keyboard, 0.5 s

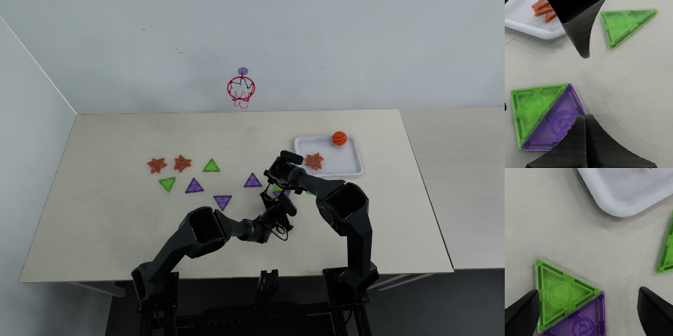R 150 981 484, 21 94 25, 90 -9 -44, 76. L 135 1008 425, 46 54 70, 61 38 -70, 0. Camera 1024, 2 87 49, 100 -2 0

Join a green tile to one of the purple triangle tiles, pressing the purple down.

R> d86 f7 s22 i2 e14 j4 L> d2 r15 w2 i1 l1
